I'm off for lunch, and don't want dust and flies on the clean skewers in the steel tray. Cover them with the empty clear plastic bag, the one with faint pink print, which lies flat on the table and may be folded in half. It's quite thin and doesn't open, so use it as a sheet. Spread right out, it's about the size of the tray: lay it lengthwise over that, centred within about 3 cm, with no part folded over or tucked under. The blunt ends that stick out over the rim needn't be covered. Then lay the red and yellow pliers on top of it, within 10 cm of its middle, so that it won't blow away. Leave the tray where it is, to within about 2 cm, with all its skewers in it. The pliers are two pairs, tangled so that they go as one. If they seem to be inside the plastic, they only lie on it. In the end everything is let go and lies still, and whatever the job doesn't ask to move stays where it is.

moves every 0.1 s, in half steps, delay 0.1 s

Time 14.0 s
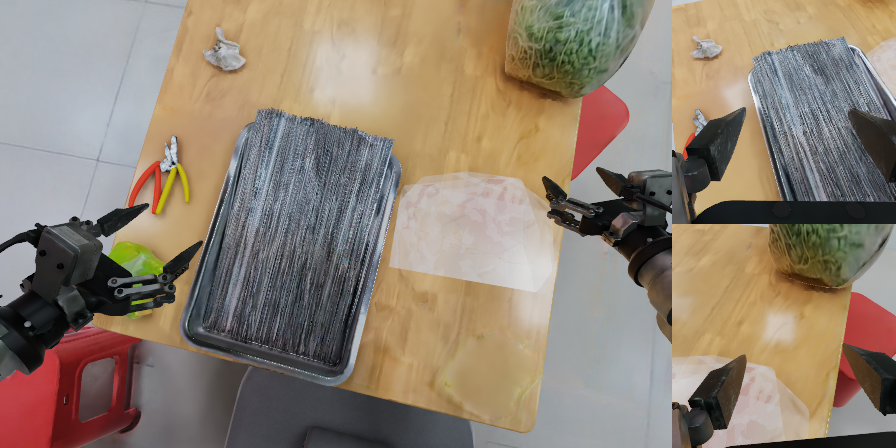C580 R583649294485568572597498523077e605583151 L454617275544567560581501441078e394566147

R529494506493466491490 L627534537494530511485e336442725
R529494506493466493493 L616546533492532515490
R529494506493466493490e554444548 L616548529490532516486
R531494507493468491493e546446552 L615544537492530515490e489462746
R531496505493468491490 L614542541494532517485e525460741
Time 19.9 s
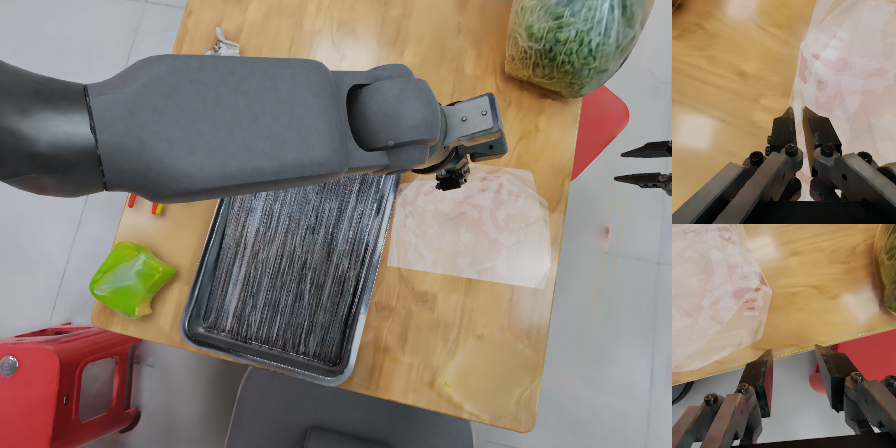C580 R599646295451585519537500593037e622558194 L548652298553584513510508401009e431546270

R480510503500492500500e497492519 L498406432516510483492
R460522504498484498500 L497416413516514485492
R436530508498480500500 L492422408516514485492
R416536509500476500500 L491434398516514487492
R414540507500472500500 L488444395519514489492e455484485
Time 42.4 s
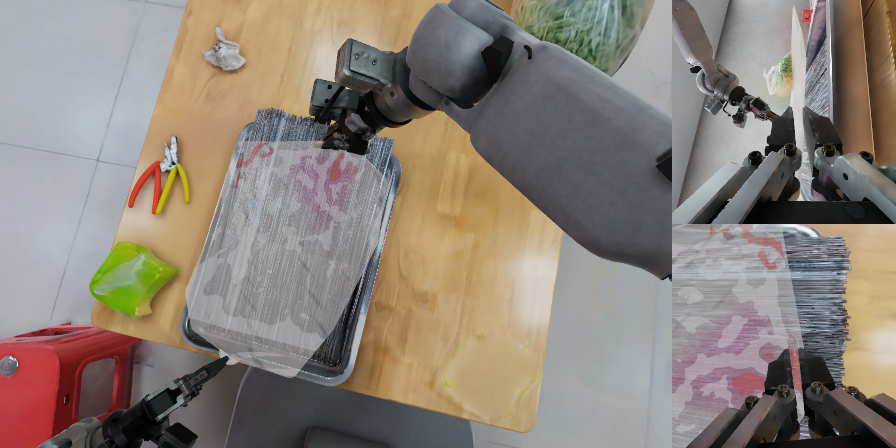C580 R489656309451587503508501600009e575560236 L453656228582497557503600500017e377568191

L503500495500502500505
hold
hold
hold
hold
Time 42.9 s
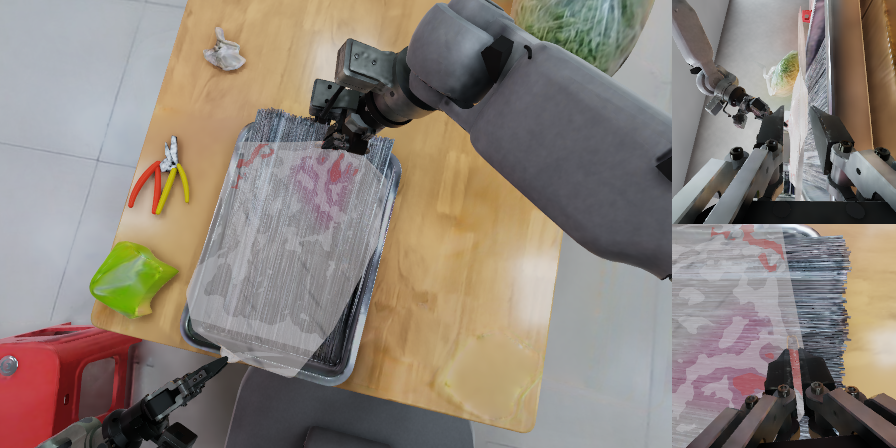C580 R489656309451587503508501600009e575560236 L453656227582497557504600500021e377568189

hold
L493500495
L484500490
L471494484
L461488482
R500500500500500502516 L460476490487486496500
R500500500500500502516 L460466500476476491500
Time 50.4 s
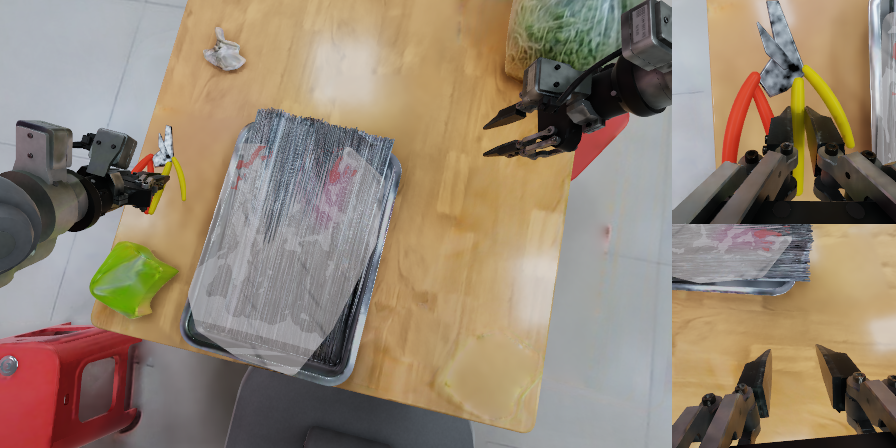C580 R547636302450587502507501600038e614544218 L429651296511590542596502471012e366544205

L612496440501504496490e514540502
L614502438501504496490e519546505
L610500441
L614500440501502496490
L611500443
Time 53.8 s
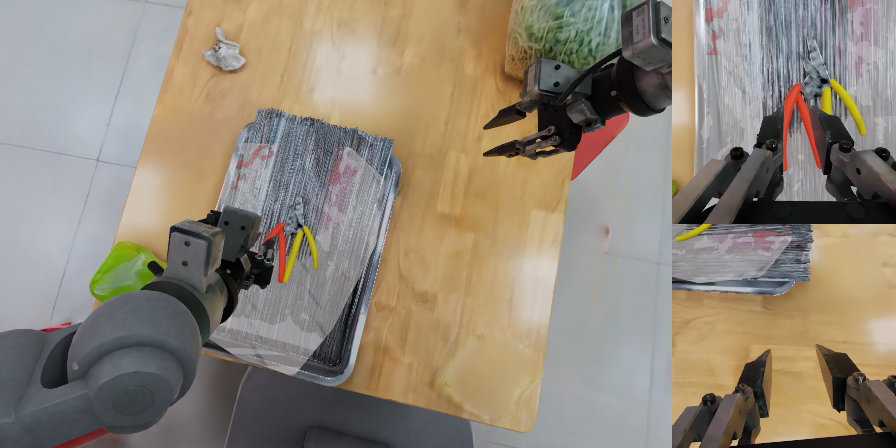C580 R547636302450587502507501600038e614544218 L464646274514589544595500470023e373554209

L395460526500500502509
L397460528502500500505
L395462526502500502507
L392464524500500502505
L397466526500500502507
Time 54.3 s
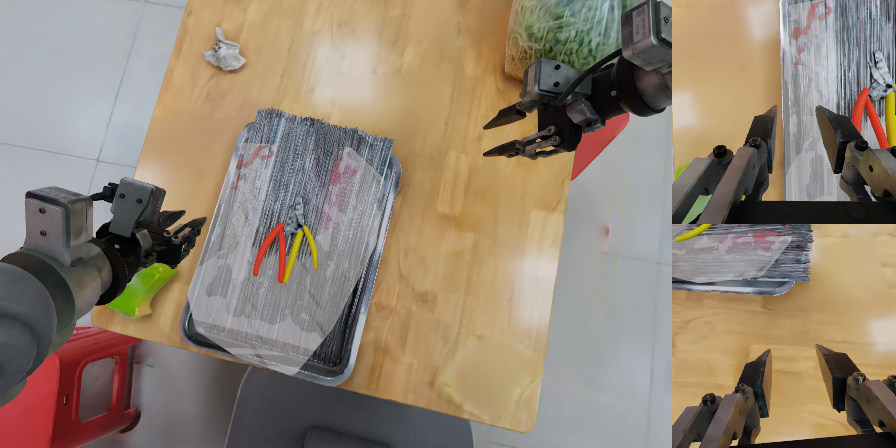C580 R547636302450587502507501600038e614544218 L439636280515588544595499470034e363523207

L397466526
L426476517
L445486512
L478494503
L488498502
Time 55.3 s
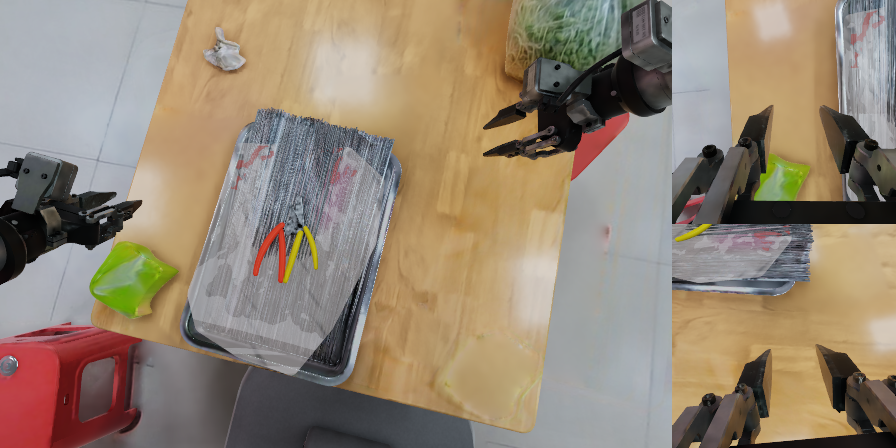C580 R547636302450587502507501600038e614544218 L423631284514588545595500470039e363502206

hold
hold
hold
hold
hold
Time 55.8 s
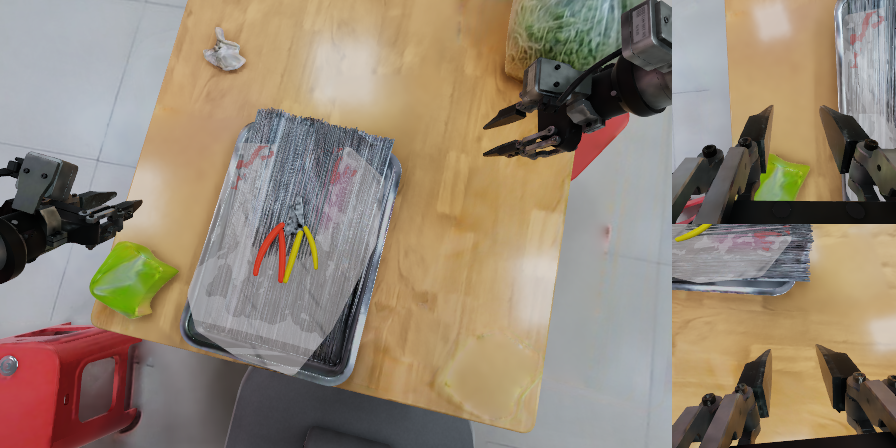C580 R547636302450587502507501600038e614544218 L423631284514588545595500470039e363502206

hold
hold
hold
hold
hold
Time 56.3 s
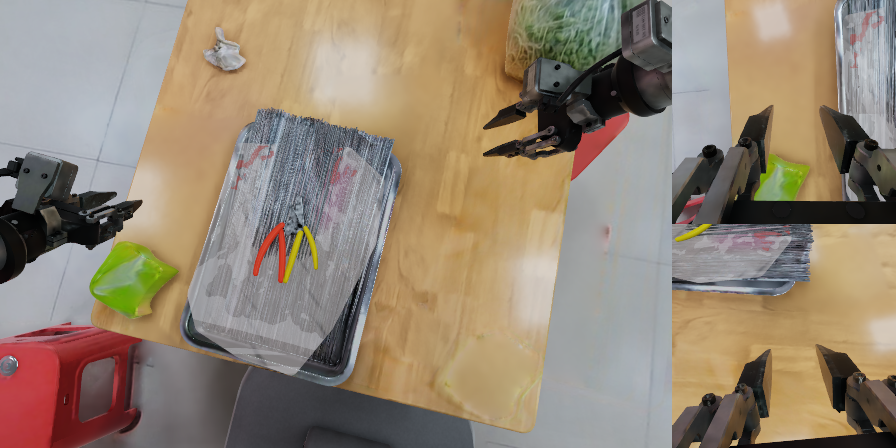C580 R547636302450587502507501600038e614544218 L423631284514588545595500470039e363502206

done
